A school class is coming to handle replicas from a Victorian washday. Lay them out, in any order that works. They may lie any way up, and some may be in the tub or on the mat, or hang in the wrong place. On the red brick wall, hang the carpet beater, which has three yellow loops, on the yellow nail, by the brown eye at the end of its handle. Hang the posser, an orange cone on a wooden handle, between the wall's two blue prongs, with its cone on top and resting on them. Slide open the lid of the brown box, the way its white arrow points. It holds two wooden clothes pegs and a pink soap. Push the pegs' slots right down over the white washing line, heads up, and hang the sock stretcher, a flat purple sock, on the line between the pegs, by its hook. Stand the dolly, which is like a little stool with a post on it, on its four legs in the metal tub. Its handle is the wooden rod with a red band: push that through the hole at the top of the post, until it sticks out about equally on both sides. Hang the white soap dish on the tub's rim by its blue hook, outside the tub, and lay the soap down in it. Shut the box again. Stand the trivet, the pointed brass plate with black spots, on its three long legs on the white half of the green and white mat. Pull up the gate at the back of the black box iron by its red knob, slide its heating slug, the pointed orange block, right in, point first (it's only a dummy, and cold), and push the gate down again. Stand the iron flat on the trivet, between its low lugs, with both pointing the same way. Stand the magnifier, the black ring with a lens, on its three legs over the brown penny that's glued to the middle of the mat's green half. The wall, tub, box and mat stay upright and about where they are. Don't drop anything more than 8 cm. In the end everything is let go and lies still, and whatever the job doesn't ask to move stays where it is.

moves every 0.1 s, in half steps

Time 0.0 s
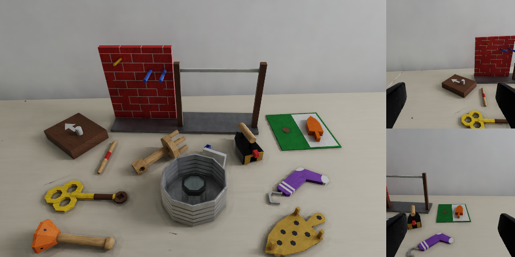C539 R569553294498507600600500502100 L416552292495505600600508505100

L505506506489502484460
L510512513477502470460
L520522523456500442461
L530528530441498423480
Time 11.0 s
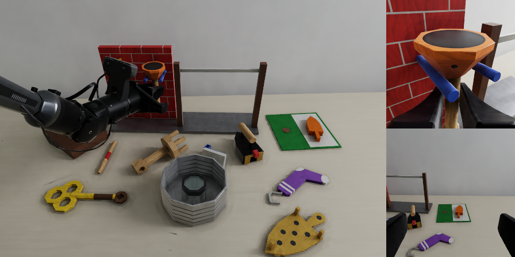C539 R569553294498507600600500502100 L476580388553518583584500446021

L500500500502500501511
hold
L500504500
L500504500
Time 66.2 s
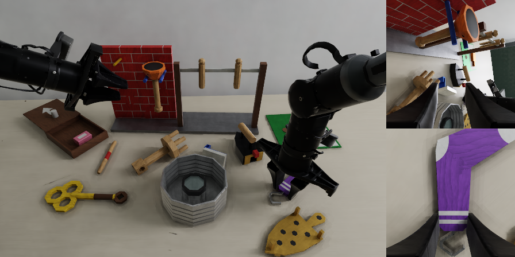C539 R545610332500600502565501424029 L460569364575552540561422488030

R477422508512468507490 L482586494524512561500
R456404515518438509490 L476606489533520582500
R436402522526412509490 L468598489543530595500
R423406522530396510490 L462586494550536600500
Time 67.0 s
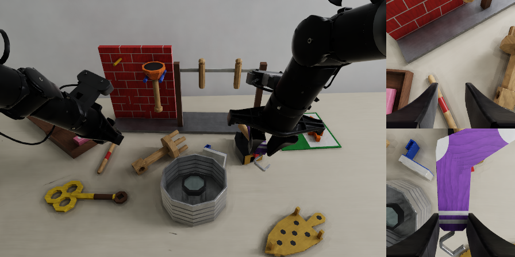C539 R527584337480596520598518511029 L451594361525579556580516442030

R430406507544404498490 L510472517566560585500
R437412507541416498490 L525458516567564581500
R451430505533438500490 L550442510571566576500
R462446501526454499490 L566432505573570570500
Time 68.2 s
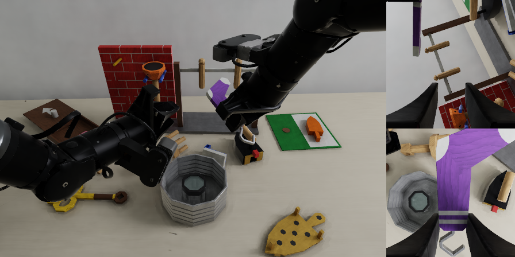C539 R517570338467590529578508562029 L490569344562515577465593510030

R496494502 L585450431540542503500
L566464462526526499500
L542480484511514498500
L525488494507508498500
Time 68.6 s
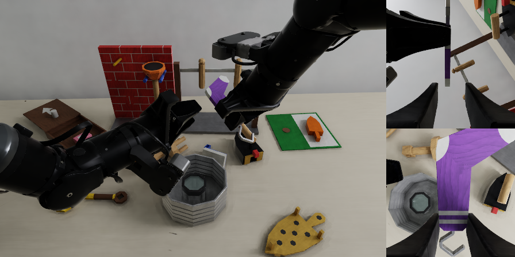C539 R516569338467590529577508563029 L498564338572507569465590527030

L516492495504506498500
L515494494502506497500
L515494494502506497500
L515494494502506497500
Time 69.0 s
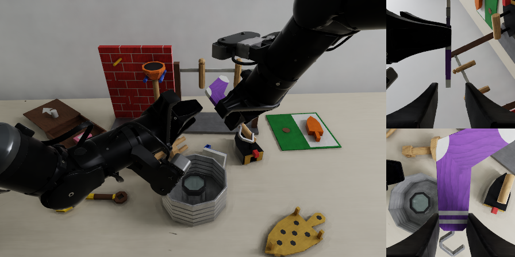C539 R516569338467590529577508563029 L499564338572506569466590528030

L512492494
L508494496
L504496498
hold
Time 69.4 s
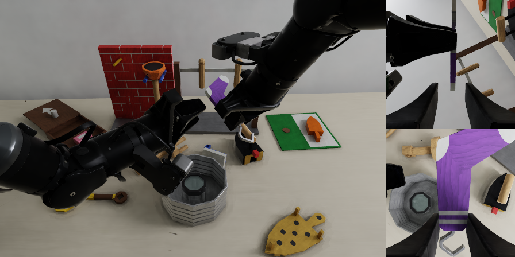C539 R516569338467590529577508563029 L500563337574505567467590529030

hold
hold
L513504512500500500494
L528508523500498497494
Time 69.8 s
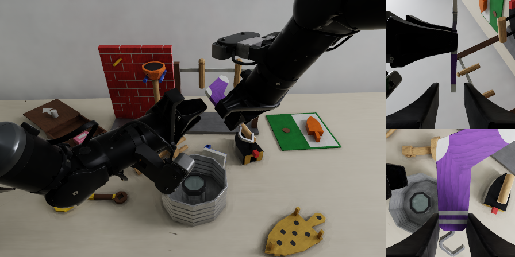C539 R516569338467590529577508563029 L502563338574504567468590530026

L542508537
L545506547
L536506545
L530508537
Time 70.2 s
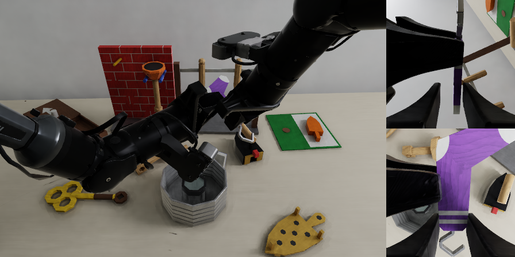C539 R516569338467590529577508563029 L509563345574502567469590531025

L515508524
L503508512
L497506508
L495506506
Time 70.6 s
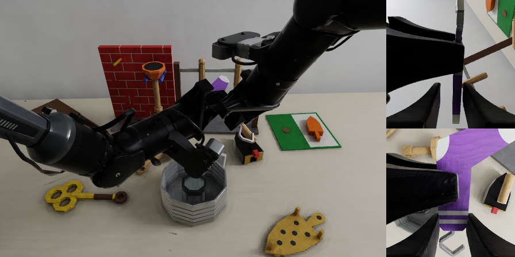C539 R516569338467590529577508563029 L511564346574503567469590531025

L495506506
L495506506
L496504505
L498502503
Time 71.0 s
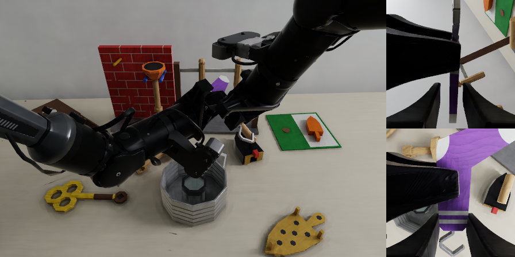C539 R516569338467590529577508563029 L511564347573504568468590529025

hold
hold
hold
L500500500502500501475
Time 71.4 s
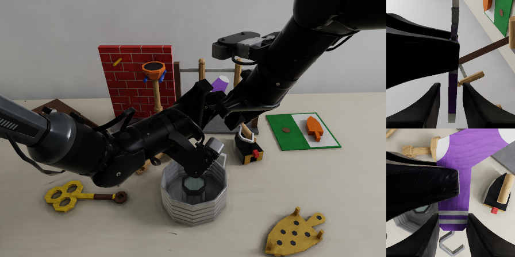C539 R516569338467590529577508563029 L511564347573504568468590529018

L500500500500500500475
L500500500500500500490
L500500500500500500493
L500500500500500500493
L500500500500500500493
L500500500
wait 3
R500500500500502500518
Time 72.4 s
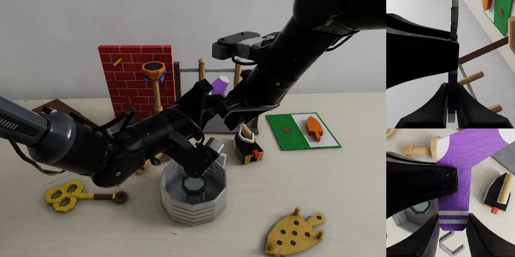C539 R516569338467590529577508563030 L511564347573505568468590529008

R500500500500502500518
R500500500500500500514
hold
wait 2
R510478493
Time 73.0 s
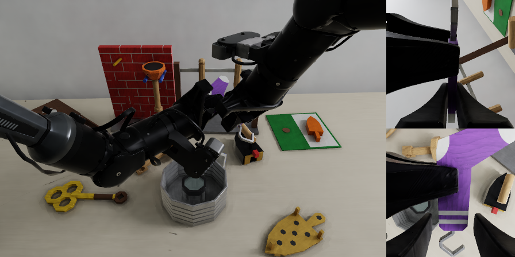C539 R516569338467590529577508563045 L511565347573505568468590529008

R519454484
R549424475503508500500 L502490501491494486493
R577404468504516501500 L503482502480488473492
R618412463510530500500 L506476509463478447492
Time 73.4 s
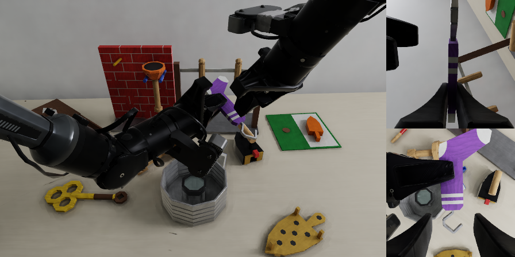C539 R523556334466588533580508559045 L511564347570504571475595520008

R643428460513542500500 L506470519451470428492
R641454453513544500500 L505478534443464412492
R627472451510544500500 L501492546441460405493
R594486458508534499500 L498512556442458401492
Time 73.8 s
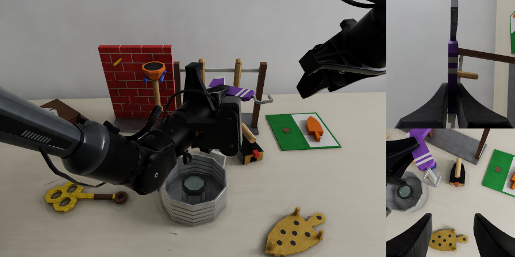C539 R544546327475585547592505540045 L513562353554499584520597488008

R570492470506524499500 L497526560446456399493
R542500484504514498500 L495542564450454397493
R523504492501508498500 L492554564451454395492
R512506497 L490566563454454395492
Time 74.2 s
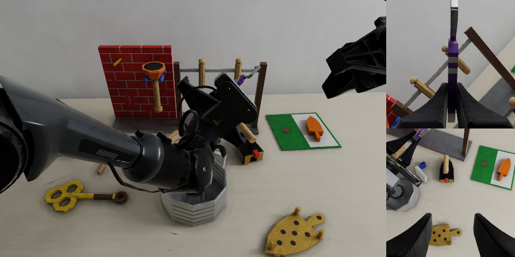C539 R549545325478583551594504533045 L513568362532501595568569476008

R510506500 L490572563457454395492
R510506500 L492574557463460402492
R510506500 L496574552469464412492
R508506499 L498550546480476440492
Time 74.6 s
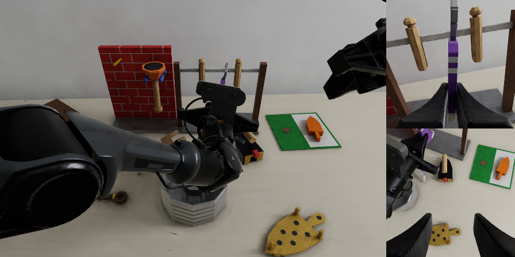C539 R550545324479584551595504532045 L512582373508512599599511491008

R506504499 L500528543490486467492
L498508529497496488492
L497500518
L494498511
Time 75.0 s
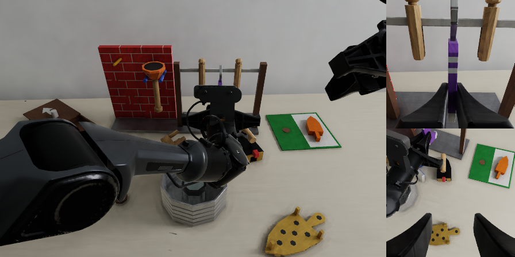C539 R551546324480584551595504532045 L513585377505514599600500495008

L497498508
L496496505
L496496505
L496496505
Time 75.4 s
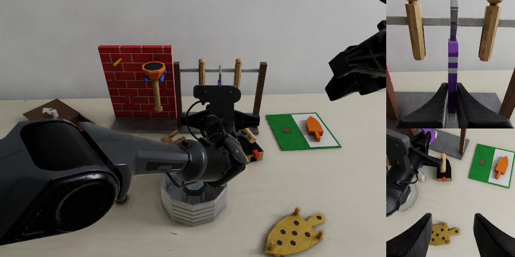C539 R551546324480584551595504532045 L512585377505515599600500495008

L498496503
hold
hold
hold
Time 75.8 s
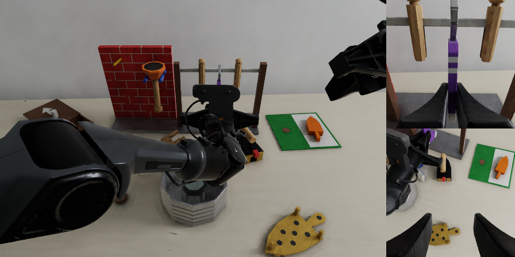C539 R551546324480584551595504532045 L512585377505514599600500495008

hold
hold
L502500517
L502500531
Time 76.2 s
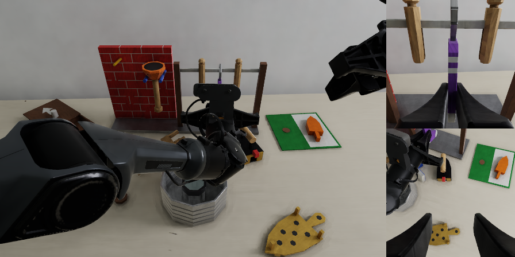C539 R551546324480584551595504532045 L513584379506514599600500494008

L501502528
L498512529
L499518524
L500520523497498498492
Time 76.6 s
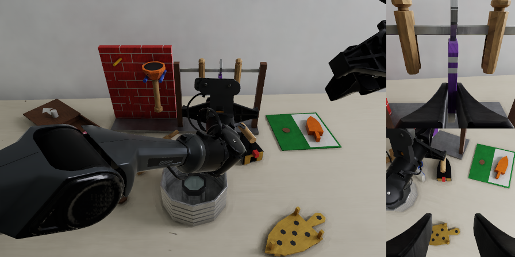C539 R551546324480584551595504532045 L513584383506513599600501494008

L500518520
L499520512
L498524506
L499526502
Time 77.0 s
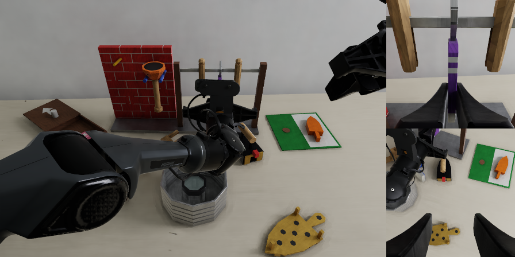C539 R551546324480584551595504532045 L513586385506514599600501494008

L499526502
L499518502
L499510502
L499506502
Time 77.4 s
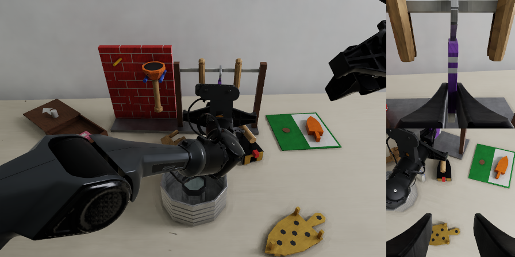C539 R551546324480584551595504532045 L513589385506514599600502494008

L499504502
L499504502
L499504502
hold
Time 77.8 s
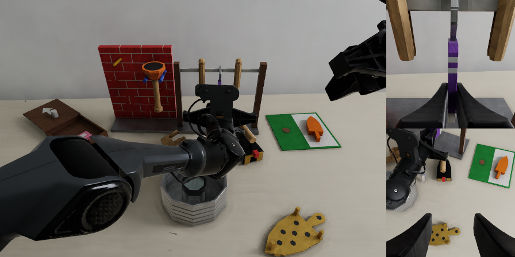C539 R551546324480584551595504532045 L513589385506514599600501494008

hold
hold
hold
L498500499498500499522
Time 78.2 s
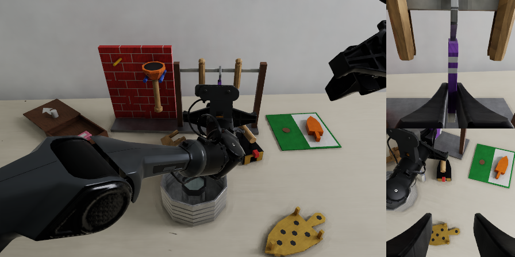C539 R551546324480584551595504532045 L513589385506514599600500494011

L498500499498500499522
L498500499500500500515
hold
hold
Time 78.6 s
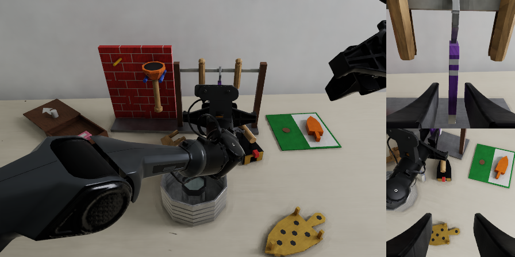C539 R551546324480584551595504532045 L513589385505514599600500495028

hold
hold
L500496483
L501492468
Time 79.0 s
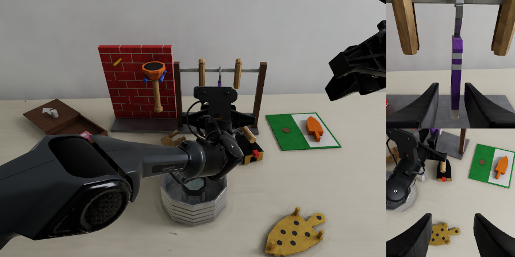C539 R551546324480584551595504532045 L511590384505516599600500495028

L502486444
L510480427
L489466432497514510500
L464456445490522523500
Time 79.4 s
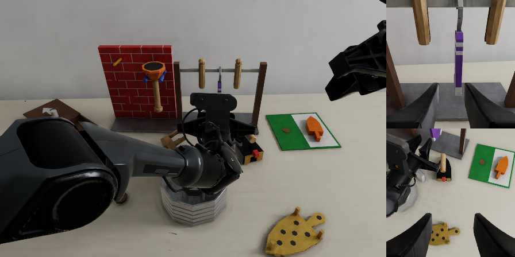C539 R551546324480584551595504532045 L509588374507518598600504493028

L418458456476538539500
L382468464464550551500
L364504445451560561500
L364532425444568568500
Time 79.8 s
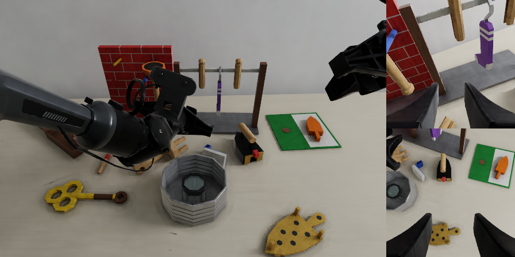C539 R551546324480584551595504532045 L492582368521538590593521469028

L382556404437574570500
L395568391435576573500
L403566387436576575500
L403564387435572576500
